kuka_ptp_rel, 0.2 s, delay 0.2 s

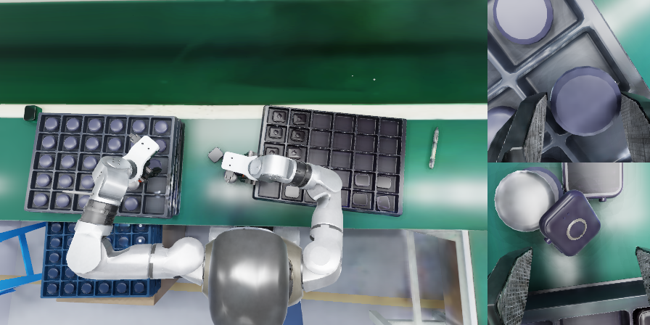R joints -68 -21 46 -12 68 92 -9, 231 35 57, 14 36 -92, 97 -22 6, 60. L joints -79 108 -73 -13 -57 57 -49, 226 288 125, 21 -17 -96, -60 -80 1, 41. Camera 141 -2 838, 13 5 -99, 2 -100 -4

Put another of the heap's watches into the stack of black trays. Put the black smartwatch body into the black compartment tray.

R: PTP_REL {A1 0.83, A2 5.27, A3 -1.67, A4 7.44, A5 11.04, A6 -3.78, A7 -18.29}
R: GRIP(60.9)
L: PTP_REL {A1 -0.02, A2 -0.01, A3 0.04, A4 -0.09, A5 -0.08, A6 0.02, A7 0.13}
L: GRIP(29.9)
